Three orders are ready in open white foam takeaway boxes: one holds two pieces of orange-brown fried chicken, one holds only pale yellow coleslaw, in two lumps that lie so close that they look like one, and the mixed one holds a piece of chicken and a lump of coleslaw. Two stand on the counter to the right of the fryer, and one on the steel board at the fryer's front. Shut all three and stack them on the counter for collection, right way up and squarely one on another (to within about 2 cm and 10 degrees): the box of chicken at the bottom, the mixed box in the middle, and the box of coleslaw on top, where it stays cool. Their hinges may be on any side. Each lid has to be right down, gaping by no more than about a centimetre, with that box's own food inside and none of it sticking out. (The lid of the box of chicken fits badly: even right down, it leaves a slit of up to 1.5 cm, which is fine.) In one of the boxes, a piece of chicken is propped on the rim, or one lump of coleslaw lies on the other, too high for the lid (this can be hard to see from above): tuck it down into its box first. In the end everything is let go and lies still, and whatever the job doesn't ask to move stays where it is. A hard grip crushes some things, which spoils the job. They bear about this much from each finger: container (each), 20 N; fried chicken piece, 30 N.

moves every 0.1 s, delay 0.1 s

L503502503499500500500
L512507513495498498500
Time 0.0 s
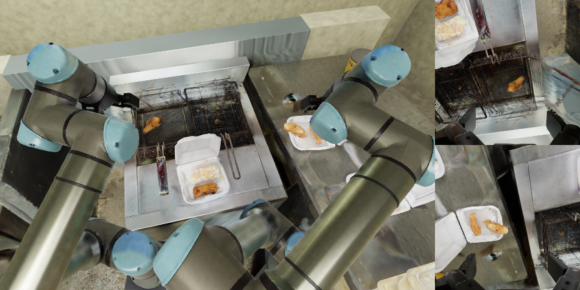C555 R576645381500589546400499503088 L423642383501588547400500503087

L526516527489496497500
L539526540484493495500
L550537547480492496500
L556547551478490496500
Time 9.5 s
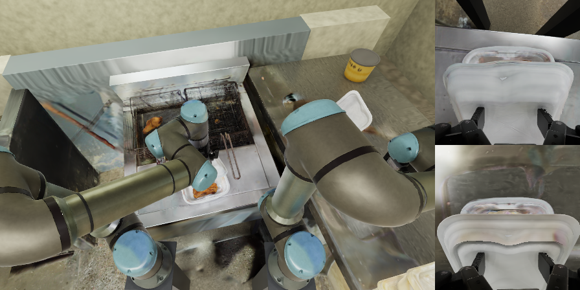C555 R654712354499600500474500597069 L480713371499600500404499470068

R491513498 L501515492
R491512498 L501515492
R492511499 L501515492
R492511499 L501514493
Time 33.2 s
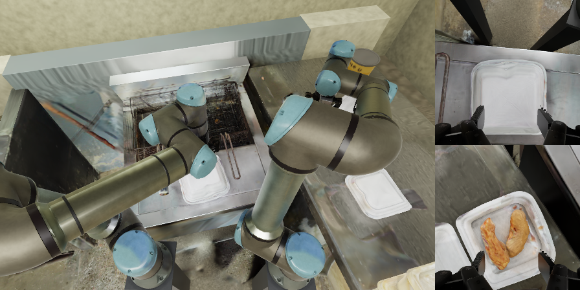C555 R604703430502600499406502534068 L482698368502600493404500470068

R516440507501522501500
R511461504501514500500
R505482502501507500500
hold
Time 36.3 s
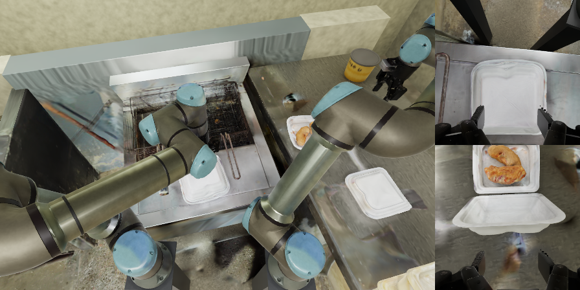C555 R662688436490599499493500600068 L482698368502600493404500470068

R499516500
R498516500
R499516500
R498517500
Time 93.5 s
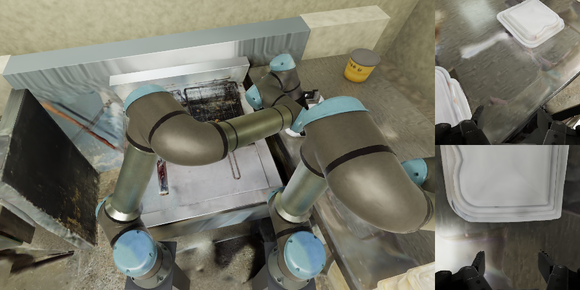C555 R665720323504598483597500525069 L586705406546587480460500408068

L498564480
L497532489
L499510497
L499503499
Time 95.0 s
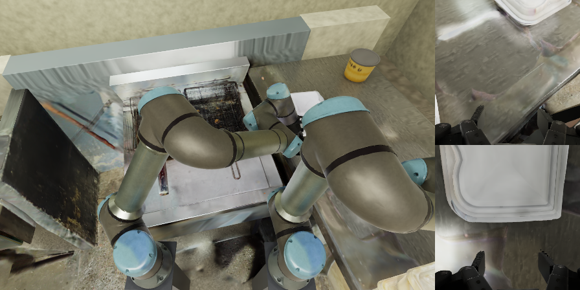C555 R666721323504598483597500525069 L586726400545587480460499408068

R499517501
R499517501
R499513501
R499513501
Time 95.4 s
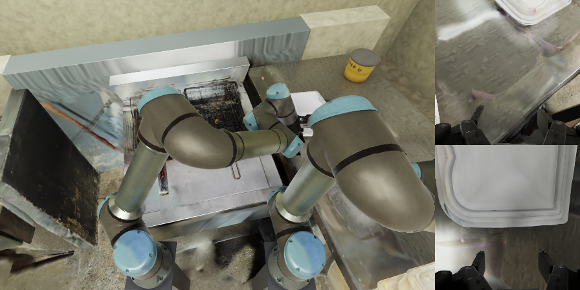C555 R666727323504598483597500525069 L586726400545587480460499408068

R499514500
R499517501
R499517501
R499517501
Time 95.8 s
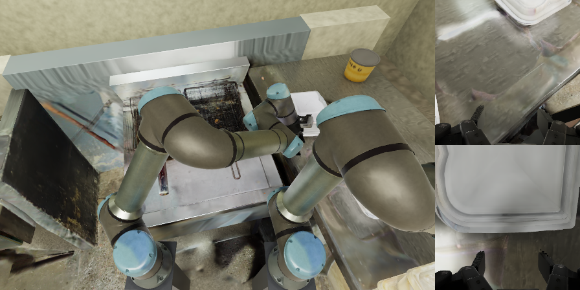C555 R666732323504598483597500525069 L586726400545587480460499408068

R499513500
R499513502
R499513504
R498514505
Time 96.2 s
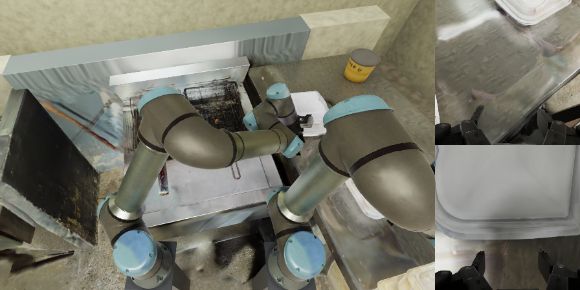C555 R665737324504598483597500525069 L586726400545587480460499408068

R500508508501497500500
R502503512501494500500
R504501516501492500500
R505501517501492500500
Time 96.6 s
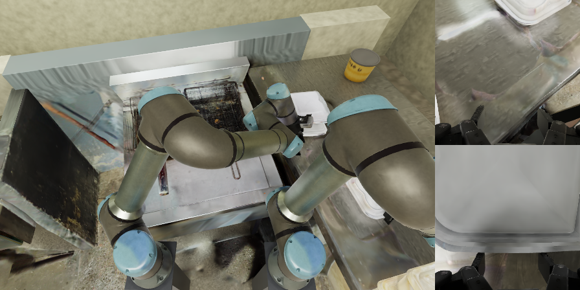C555 R665740327505599484596500529069 L586726400545587480460499408068

R504501517501492501500
R504500517502490501500
R505500516502489501500
R505501516502488500500
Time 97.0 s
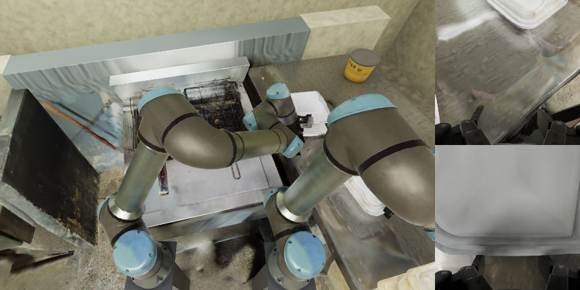C555 R667740333506599486592500539069 L586726400545587480460499408068

R505501513501490500500
R504500514501490501500
R504500514501490501500
R503500517502489501500
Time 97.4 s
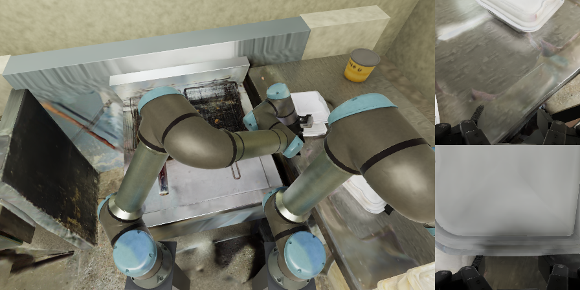C555 R668740338507599488586500551069 L586726400545587480460499408068

R502501514502491500500
R502500514502490501500
R501500515502490502500
R500500517502488502500
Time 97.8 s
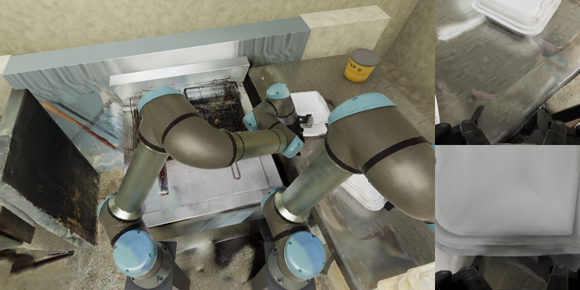C555 R669740343507599491579500561069 L586726400545587480460499408068

R500500515502491502500
R499501514503491502500
R498501515504491504500
R497501517505490504500
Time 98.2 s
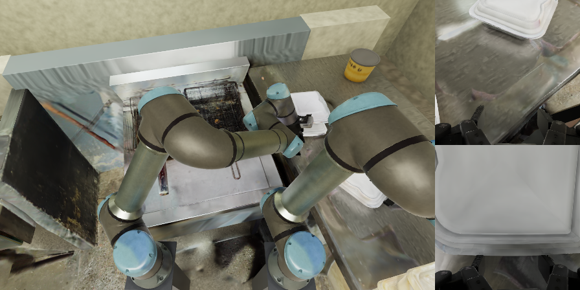C555 R669740349505600495571500570069 L586726400545587480460499408068

R498500514504492504500
R496501513504493504500
R495501514504492505500
R493502516504491505500
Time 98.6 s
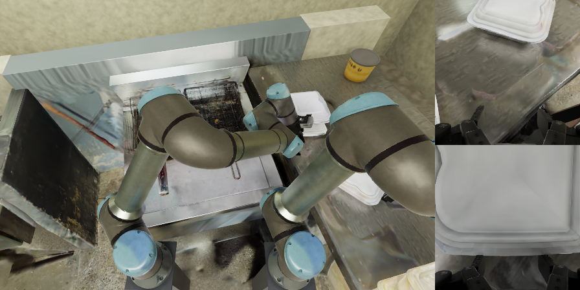C555 R667740354500600500563500577069 L586726400545587480460499408068

R494501515504492505500
R493501514504493505500
R492501514504493506500
R491501514504493506500
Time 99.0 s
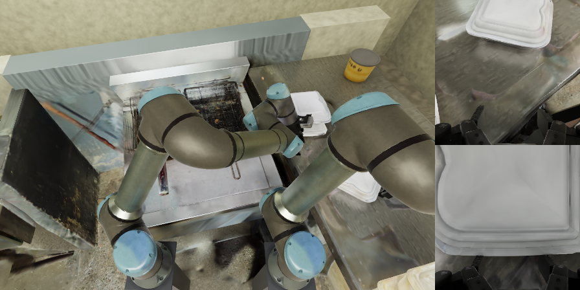C555 R665741359493600504555500583069 L586726400545587480460499408068

R490501514505493506500
R489501514505494507500
R488502514505494508500
R488502513504495508500
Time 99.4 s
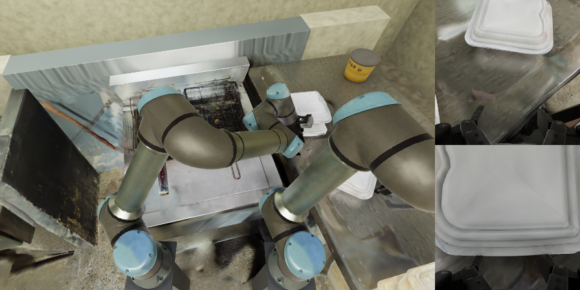C555 R661741364484598509548500588069 L586726400545587480460499408068

R488501512505495508500
R487501511505496508500
R487501511505496508500
R487502510504497508500
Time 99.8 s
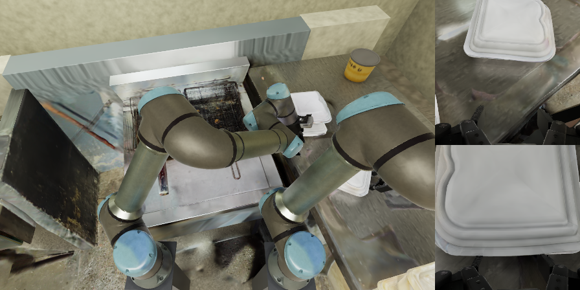C555 R656741368473596513543500590069 L586726400545587480460499408068

R487501510504497508500
R491501507503498506500
R490501507503498506500
R488501507504499507500
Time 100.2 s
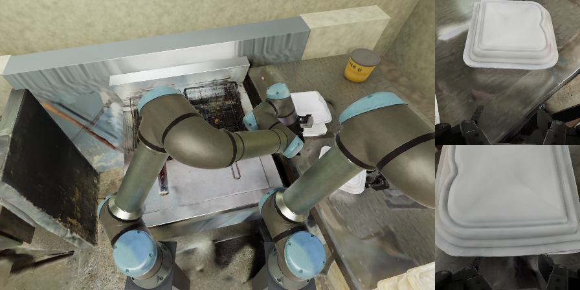C555 R652742371464592515540500592069 L586726400545587480460499408068

R485501509504498509500
R485501508504499509500
R490501506503499506500
R490501505503500506500
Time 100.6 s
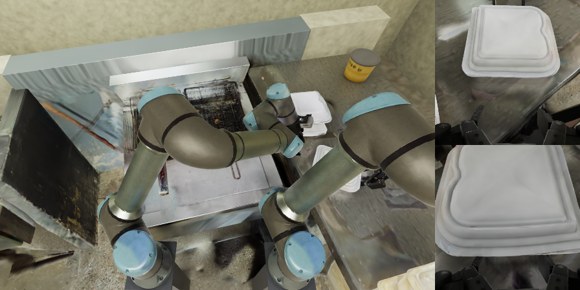C555 R647742373455587518538500592069 L586726400545587480460499408068

R491500505503500506500
R488501505503500507500
R489501505503500506500
R490501504503500505500
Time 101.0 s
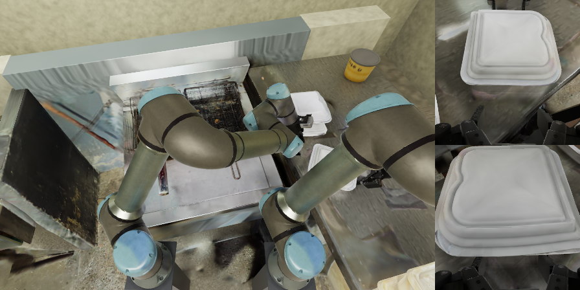C555 R643742375448583521538500592069 L586726400545587480460499408068

R492501504503500505500
R494500503502500504500
R494501502502500504500
R494500502501501503500
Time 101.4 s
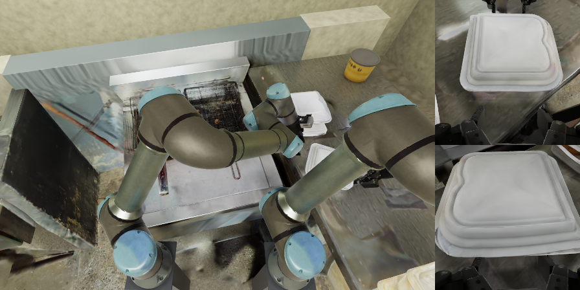C555 R640743376443579523538500592069 L586726400545587480460499408068

R494500503502501503500
R494500502501501503500
R494501502502500503500
R495501501
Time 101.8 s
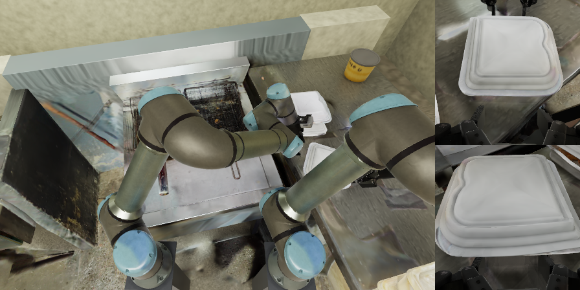C555 R638742377441577525539500592069 L586726400545587480460499408068

R496501502501500502500
R496500501501501502500
R496500502
R497500501501501502500
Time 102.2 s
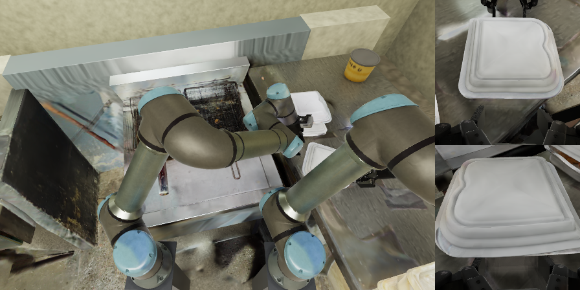C555 R637743377439575526539500592069 L586726400545587480460499408068

R497500501
R497500501501500502500
R497500501
R497500501501500502500
